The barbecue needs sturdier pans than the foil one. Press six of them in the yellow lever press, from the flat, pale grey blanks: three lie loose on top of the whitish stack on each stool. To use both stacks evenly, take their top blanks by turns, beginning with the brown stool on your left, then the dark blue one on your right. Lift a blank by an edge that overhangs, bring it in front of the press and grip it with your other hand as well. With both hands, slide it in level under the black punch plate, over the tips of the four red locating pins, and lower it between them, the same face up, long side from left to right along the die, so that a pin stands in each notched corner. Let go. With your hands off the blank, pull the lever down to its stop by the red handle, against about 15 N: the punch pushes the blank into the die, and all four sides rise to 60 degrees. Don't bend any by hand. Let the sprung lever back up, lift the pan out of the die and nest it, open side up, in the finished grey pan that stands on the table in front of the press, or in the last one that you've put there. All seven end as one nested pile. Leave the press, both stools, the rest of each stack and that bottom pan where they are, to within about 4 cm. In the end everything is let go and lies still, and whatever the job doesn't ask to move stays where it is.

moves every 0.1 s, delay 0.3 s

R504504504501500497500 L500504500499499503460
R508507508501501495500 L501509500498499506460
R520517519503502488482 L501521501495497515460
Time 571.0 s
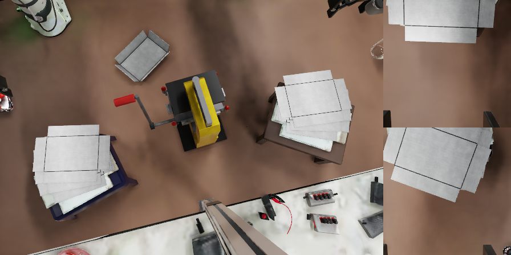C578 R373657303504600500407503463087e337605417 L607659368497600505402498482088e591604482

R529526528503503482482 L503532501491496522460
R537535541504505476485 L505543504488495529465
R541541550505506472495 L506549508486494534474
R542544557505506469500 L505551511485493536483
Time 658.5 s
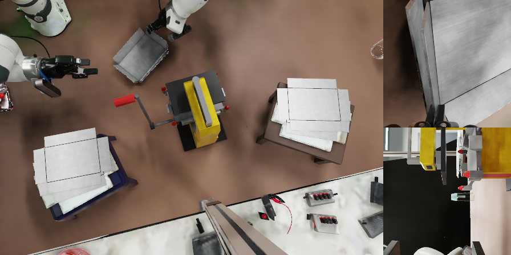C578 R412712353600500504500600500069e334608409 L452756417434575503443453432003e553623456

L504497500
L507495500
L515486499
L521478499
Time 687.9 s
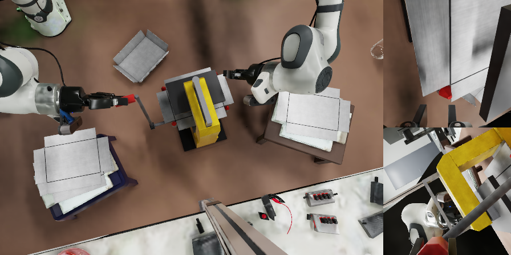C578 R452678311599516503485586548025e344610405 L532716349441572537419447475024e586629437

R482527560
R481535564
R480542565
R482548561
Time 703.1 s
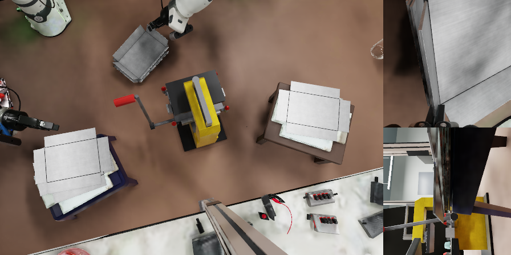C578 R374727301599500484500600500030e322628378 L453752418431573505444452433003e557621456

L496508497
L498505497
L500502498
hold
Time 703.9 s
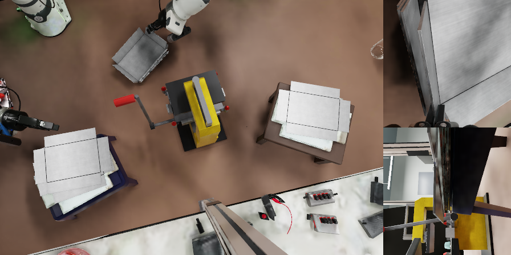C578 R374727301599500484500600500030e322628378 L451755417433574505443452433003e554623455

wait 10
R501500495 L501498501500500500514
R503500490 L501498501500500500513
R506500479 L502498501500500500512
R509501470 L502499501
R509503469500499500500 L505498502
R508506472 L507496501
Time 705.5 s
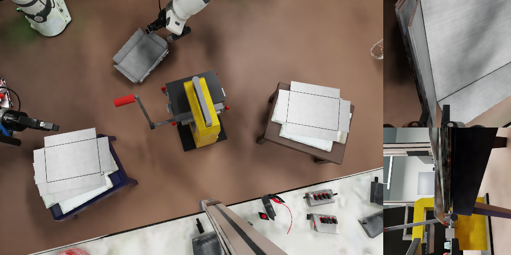C578 R374726300599500484500600500030e323629378 L451755417433574505443452434015e554623455

R505509481 L514487500
R503509487 L520479499
R501509492 L528467497
R500508494 L534458496500501502500
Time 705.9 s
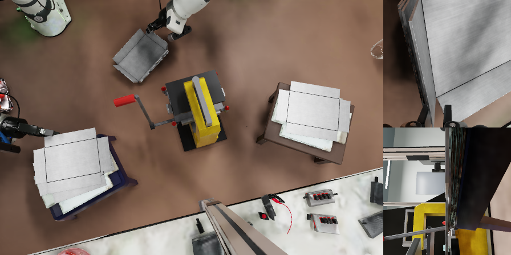C578 R377725293599501484499600500030e323630376 L452754417433574504443452433016e555621456

R501507495 L545455493495499504540
R501506495 L553454492491498507540
R501506496 L563461492484497511540
R501504498 L550474497486498510540
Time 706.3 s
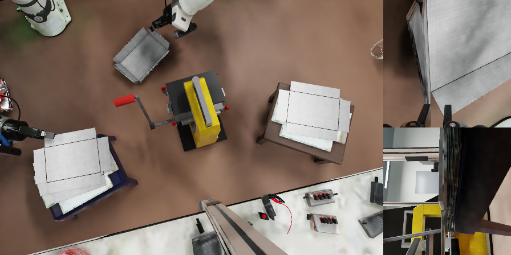C578 R377725291599501485499600500030e323631375 L458745414432574503444451433018e561615462

L555477494481498512533
L560478490476497515525
R500497501 L570475484470495518516
R499496502 L578473480467493520507
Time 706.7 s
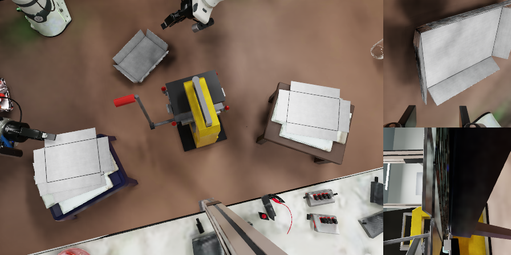C578 R377727290599501484499600500030e323633374 L472736411427568492451441436045e569608474

R499497502 L581471480465492520500
R499497502 L582469480465492520500
R499498502 L582469480465491520500
R498499502 L575472481467491519500
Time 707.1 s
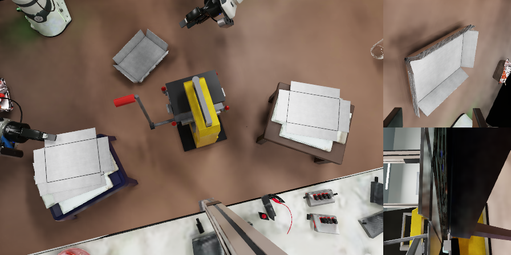C578 R377728290599501484499600500030e324633373 L494729405417549471468418454070e578604485

R498499501 L567476482470492516500
R498499501 L549485487477494511500
R498499501 L535493488483496508500
L518501491490498504500
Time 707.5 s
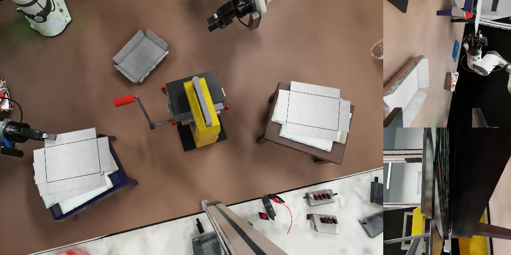C578 R378727290599500485500600500030e324633373 L518720400414517452490402482070e584603488

L508505493494499501500
L502507495496500500500
L500506495497501499500
L501505494
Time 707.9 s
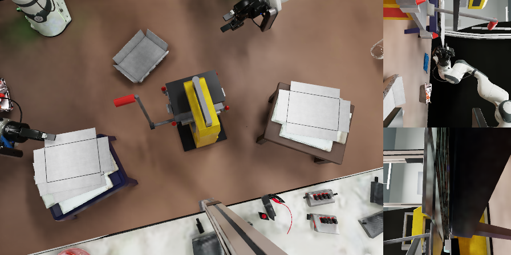C578 R377727290599500484500600500030e323633373 L528715398415502447500400497070e588604482

L502506494
L502505494
L501505495
L500503497
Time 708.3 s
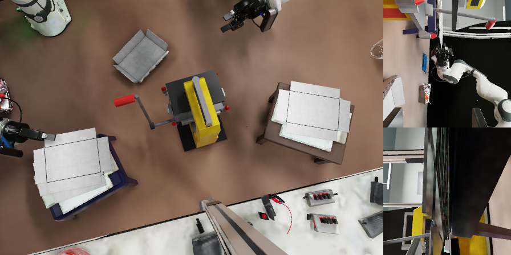C578 R377727290599500484500600500030e323633373 L529715398415500447500400499070e588604480

L500502499
hold
hold
L500498501
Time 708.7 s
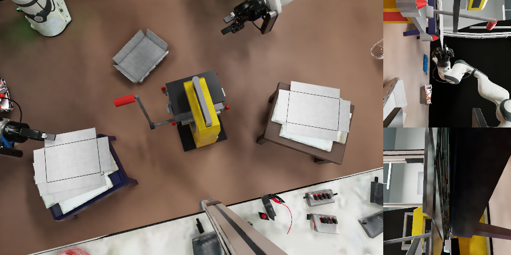C578 R377727290599500484500600500030e323633373 L529717396415500447500400500070e589605477

L500498501
L500498501
L500498501
L500498501
L500498501
L500498501
L500498501
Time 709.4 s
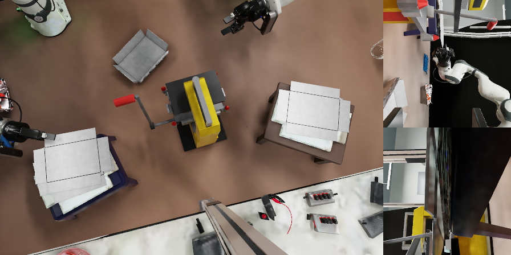C578 R377727290599500484500600500030e323633374 L529717396415500447500400500070e589605476

L500498501
L500498501
hold
hold
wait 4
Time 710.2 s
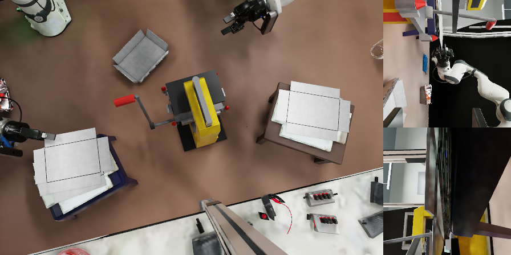C578 R377727290599500484500600500030e323633374 L529717396415500447500400501070e589605477

hold
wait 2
R500501500500500500469
R500501500500500500469
R500501500500500500472
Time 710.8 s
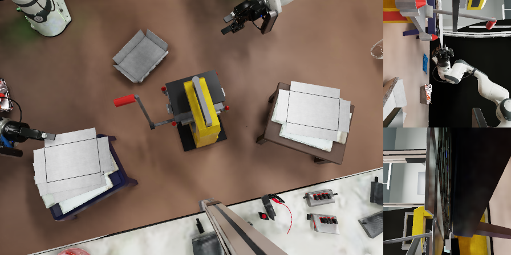C578 R377727290599500484500600500030e323633374 L529717397415500447500400501070e589605477

R500501500500500500481
R500500500500500500491
hold
R500498500
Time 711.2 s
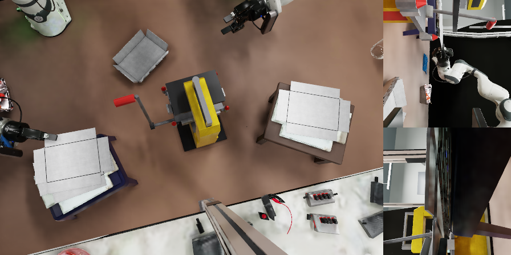C578 R377727290599500484500600500006e323633374 L529717397415500447500400500070e589605477

R500495500499500500500
R501489503498500499497
R502482507497499498497
R508477521497497498497
R514473535496495498497
R523473556496493497497
R531474570497492497497
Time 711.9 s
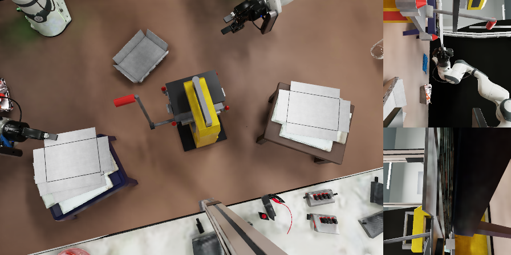C578 R377726291599500485500600500003e324632375 L529717397415500447500400500070e589605477

R536476581498491497497
R538477585498490498497
R538477586498490498497
R537476586497490498497
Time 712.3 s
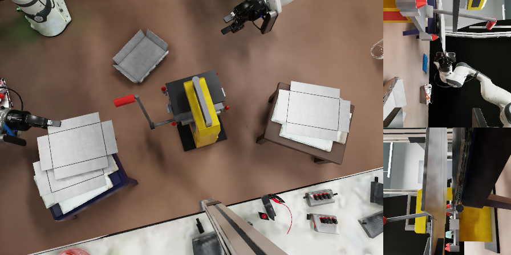C578 R381723303600500491500600499003e324627379 L529717397415500447500400500070e589605477

R536476585497490498497
R535477584497490498497
R538478580497491498497
R541480576497493499497
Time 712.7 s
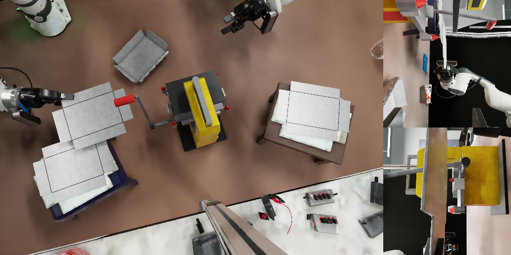C578 R392720331600499503501600500003e328618389 L529717397415500447500400500070e589605477

R551484566497496499497
R559487557
R570489546497504500497
R576491539497506500497
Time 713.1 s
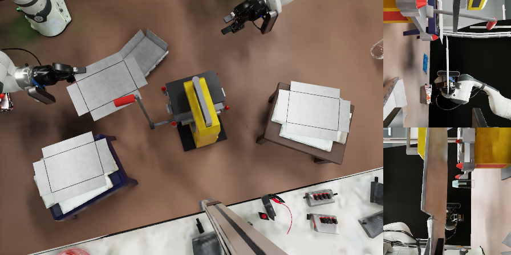C578 R402717352599497513503600500003e331613398 L529717397415500447500400500070e589605477

R579492535497507500497 L496500501
R580492534497507500497 L493500502
R579492531497507500497 L484501506500499500500
R579492529498507499497 L476501509500498500500
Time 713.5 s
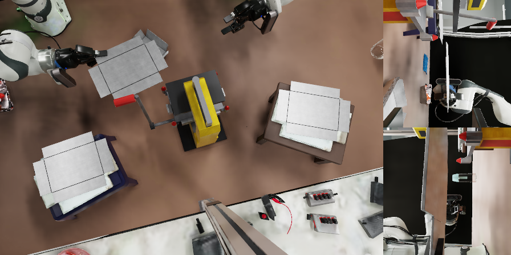C578 R423717371599497512503600500003e338609407 L529717396415500447500400500070e588605477

R577493524498508499497 L468501514499498500500
R575494519498508498497 L463502518498498499500
R570495511498508498497 L462502520498498498500
R567497505498507497497 L463502519497497498500
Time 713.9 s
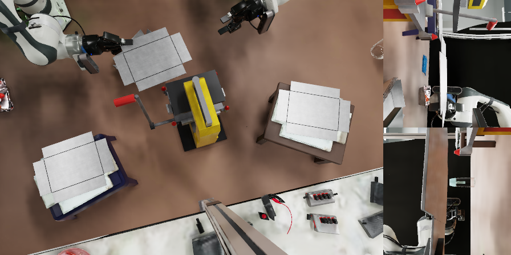C578 R446718383600499506501600499003e346608413 L525716396416500446501400499070e587605477

R555498498499506497497 L464501514497497498500
R544499495499505497497 L465501508497498498500
R531498492500504498497 L465502498497499498500
R523497491500504498497 L465502488497499498500
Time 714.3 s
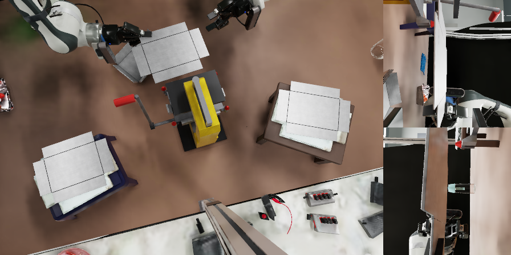C578 R461717389600500500500600498003e352608415 L514717400417500444501400499070e583604479

R518495492499503498497 L466503481498499498500
R516493494499502497497 L467507479
R515492495499502497497 L474510482499499498460
R515491495499502497497 L481512485499499498460
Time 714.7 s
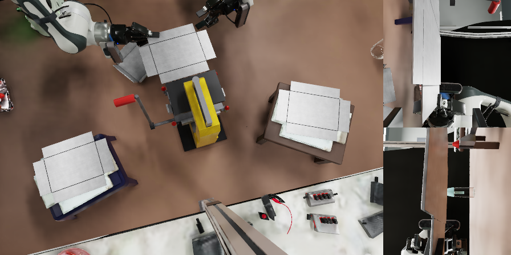C578 R468719389600500497500600498003e355610412 L502715401418499443501400500070e579605480

R514492496499501497497 L489513490499499498460
R510495498 L494512494498499497467
R505498499 L496511496498500497476
L497510497498500498485
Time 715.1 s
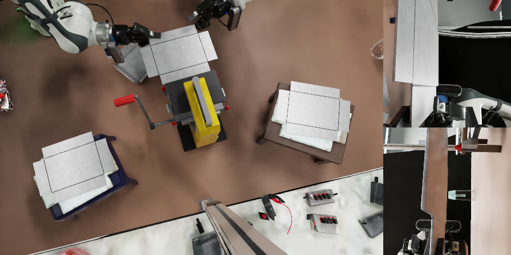C578 R470718388600499496501600497003e356611411 L495714396418499443501400500053e578605477

L498509498498500498494
R498500500 L498510498
R498499500 L498508498
R498499500 L498506498
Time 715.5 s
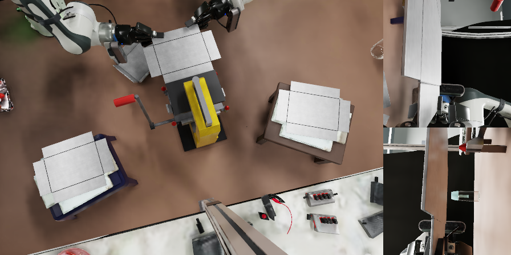C578 R473717388600497496502600497003e357611411 L495715395418499442501400501024e577606475

R498499500 L499503499
R498499500
R498499500 L501498500
R498499500 L502496501
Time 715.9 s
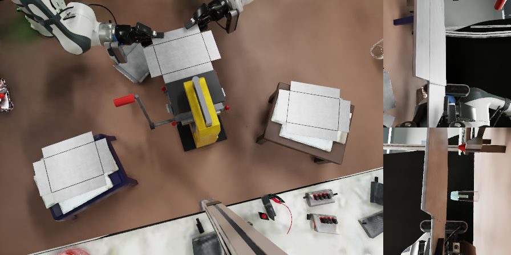C578 R473718388600497496502600497003e357611410 L494717395418500442499400502024e577607473

R498499500 L502496501
R498499500 L502497501
R498499500 L502498501
R498499500 L502498501
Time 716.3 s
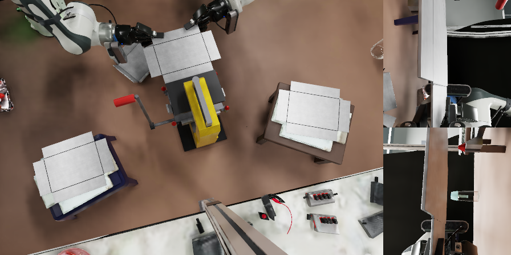C578 R473718388600497496502600497003e357611410 L494718395418500442499400502024e577607472

R498499500 L502499501
R498499499 L502499501
R498499499 L502499501
L502499502
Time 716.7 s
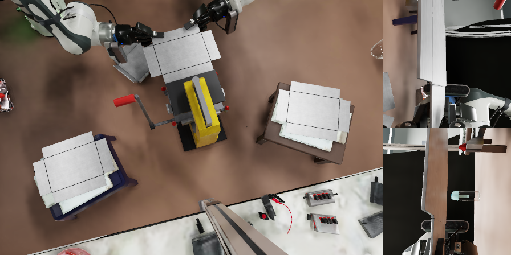C578 R473717388600497496503600497003e357611410 L494717395418499442499400502024e577607472

L502499502
L501499502
L501498501
L500498501
L500498501
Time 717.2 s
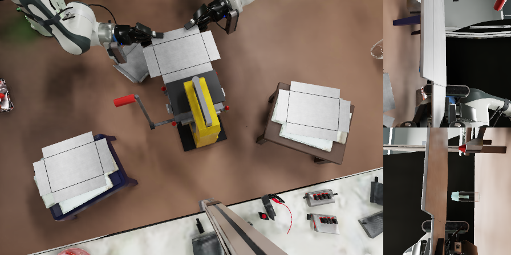C578 R472717388600497495503600497003e357611410 L494717395418499442499400502024e577607472

hold
hold
hold
hold
hold
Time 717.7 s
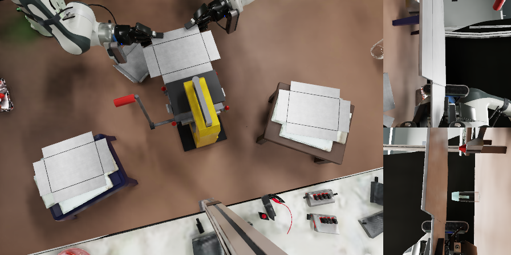C578 R472717388600497495503600497003e357611410 L494717395418499442499400502024e577607472

hold
hold
L500500500501500500476
L499500500501500500476
L499500500501500500479
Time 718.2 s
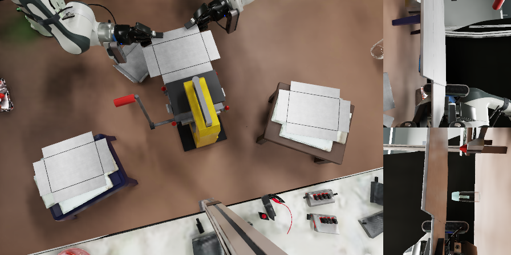C578 R472717388600497495503600496003e357611411 L494717395418499442499400503024e577607472

L499500500501500500489
hold
hold
R501501495 L501501495
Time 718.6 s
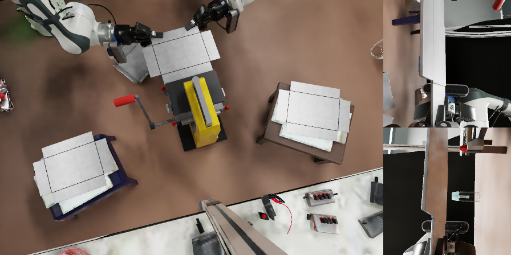C578 R472717388600497495503600496003e357611411 L494717395418499442499400502003e577607472

R502502490 L502502490
R507502476 L507502476
R511503464 L511503463
R517504448 L517504447
R522508437503501501497 L521508436
R524512432503501502497 L523513431
